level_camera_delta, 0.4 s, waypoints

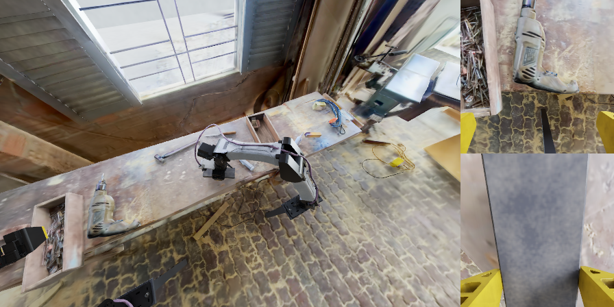R -61 660 266, -13 99 2, 6 -1 100, 58. L -556 410 -36, -19 89 41, 91 0 43, 94. Camera 724, 0 87 50, 100 0 0

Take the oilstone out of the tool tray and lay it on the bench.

R445497478502486511459
